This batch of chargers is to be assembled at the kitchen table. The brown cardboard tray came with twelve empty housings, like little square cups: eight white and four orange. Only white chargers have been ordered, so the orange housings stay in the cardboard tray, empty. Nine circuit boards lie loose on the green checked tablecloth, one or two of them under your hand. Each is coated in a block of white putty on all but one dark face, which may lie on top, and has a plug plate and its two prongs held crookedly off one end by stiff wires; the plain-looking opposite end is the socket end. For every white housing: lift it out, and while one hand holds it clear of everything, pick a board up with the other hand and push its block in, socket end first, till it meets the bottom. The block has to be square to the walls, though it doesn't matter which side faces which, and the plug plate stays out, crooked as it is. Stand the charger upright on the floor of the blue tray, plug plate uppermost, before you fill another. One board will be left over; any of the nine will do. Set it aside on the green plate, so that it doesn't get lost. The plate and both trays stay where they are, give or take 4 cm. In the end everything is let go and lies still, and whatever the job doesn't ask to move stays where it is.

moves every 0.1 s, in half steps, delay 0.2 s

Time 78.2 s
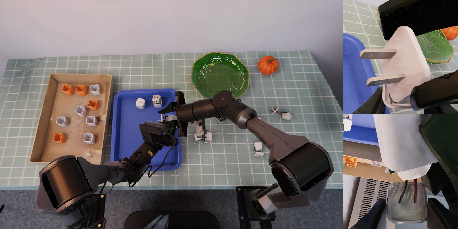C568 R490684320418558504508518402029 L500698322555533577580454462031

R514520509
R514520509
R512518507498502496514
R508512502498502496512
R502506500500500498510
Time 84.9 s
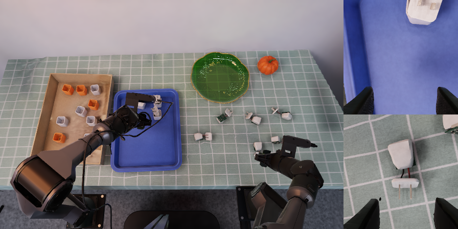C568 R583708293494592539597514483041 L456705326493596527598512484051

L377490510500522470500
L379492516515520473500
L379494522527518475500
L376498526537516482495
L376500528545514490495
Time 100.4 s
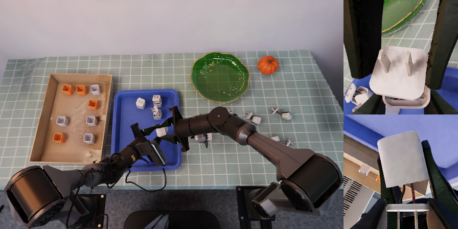C568 R489688309423564505528541414029 L489699315560542568546552428031

R500504500498500500510
hold
hold
hold
hold
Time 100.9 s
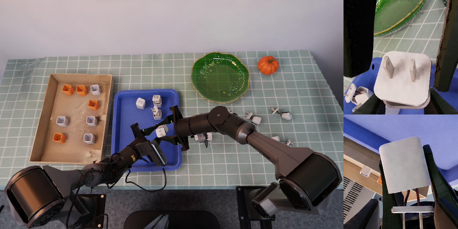C568 R490689310423564505528541413041 L489699315560542568546552428031

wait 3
R516488497
R530476496
R552470497506496496500 L490488507500492502490
R568472496515490491500 L479478515498482504490
R590492505531478480500 L454482534484458503490
R604510511544466468500 L433490549472438503490
R611526518552456459500 L421510554454428494490
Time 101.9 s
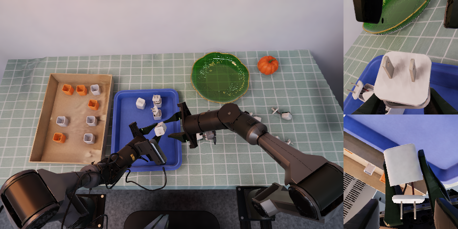C568 R501684312426567508535549420041 L484696319549545574554551433031

R613532520554450455500 L419524552443424485490
R613536522551446451500 L423540548437424473490
R613536522549442448500 L430548544436426465490
R611536524543438446500 L440572537440434463490
R611534530541436446500 L452590532444444465490
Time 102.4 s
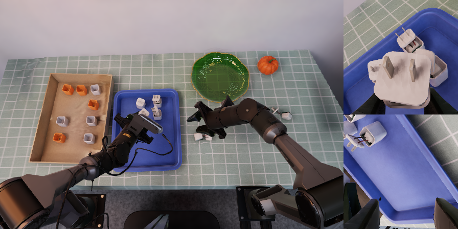C568 R524691317446584512573553458041 L468700330516569571589520460031

R608534532533432446500 L473594517453464478490
R608538534527430443500 L490590507465480486490
R608540532519428443500 L502568500476492493490
R608538532515426443500 L508550498486498495490
R606538532507424444500 L510536499492500498490
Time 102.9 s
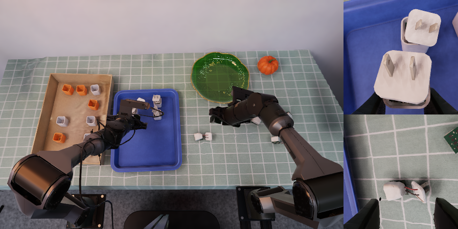C568 R543698323471595511596528503041 L461716333509584554598503480031

R606538534501422446500 L508532500492500498490
R604536533495422448500 L508522498494502498490
R603536531491420449500 L508514498494502498490
R593530529488428455500 L506508498
R583526526488436461500 L506508498
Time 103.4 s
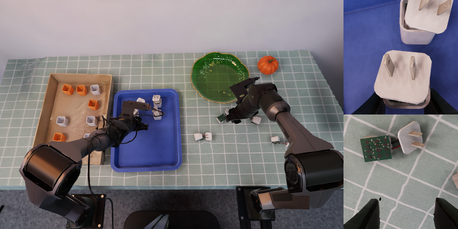C568 R566707330506600503581494559041 L462721333508585552598503479031

R563518519489452471500 L506508498
R547512514491464480500 L506508498
R528504509495480488500 L504506498498500498522
R516500507498490492500 L502504498498500498522
R510498505 L500502498500500498517
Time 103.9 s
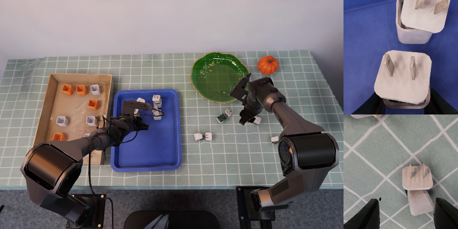C568 R575711333520598500560488579041 L462721333509586550598502479034

R508496502
R506496502
R506496502
R504496502 L498504498
R502498502 L498504496
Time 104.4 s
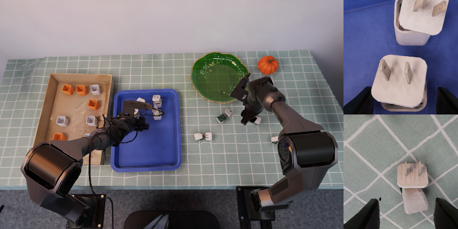C568 R576711333521598500558487580041 L463721333510586551598501479051

L498504496
hold
L498502498
hold
L497488490
